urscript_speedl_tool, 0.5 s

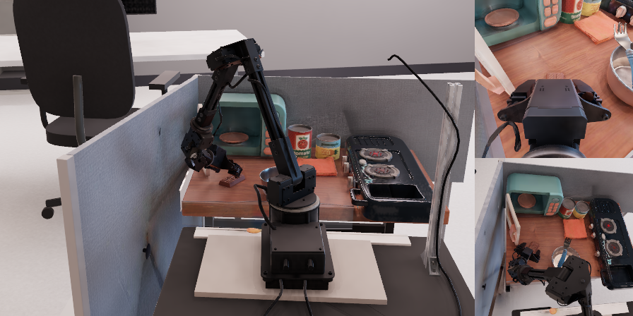R -23 526 1307, 48 55 69, 82 1 -58, 51. Camera 566, 0 36 93, 100 0 0

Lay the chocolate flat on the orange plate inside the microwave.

speedl(in_tool([-0.025, 0.007, 0.024, -0.02, 0.01, -0.01]), a=5)
rq_move(142)
